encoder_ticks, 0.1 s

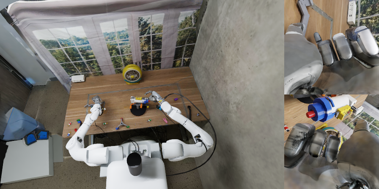R joints -51 -63 -11 -139 46 -43 -10, 532 -98 269, 17 85 -50, -89 35 30, 41, tips -40 -140 239, -38 -192 240, -11 -149 138, 8 -150 135, 27 -154 126. L joints 38 54 35 -92 91 -3 -32, 633 429 39, 21 74 -64, 98 -19 10, 26, tips -52 149 232, -52 184 233, -27 152 133, -6 155 129, 17 164 122. Camera -182 -35 1406, 55 -3 -84, -7 -100 -1
1469,1327,1919,472,2573,1554,1934,41,-40,-140,239,-38,-192,240,-11,-149,138,8,-150,135,27,-154,126,2479,2659,2444,1007,3087,2010,1682,26,-52,149,232,-52,184,233,-27,152,133,-6,155,129,17,164,122

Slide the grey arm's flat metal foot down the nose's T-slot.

1469,1327,1919,472,2573,1554,1934,44,-40,-141,239,-38,-192,240,-11,-149,138,8,-150,135,27,-154,126,2477,2646,2456,1054,3098,2017,1717,25,-52,149,232,-52,185,233,-27,152,133,-6,155,129,17,164,122
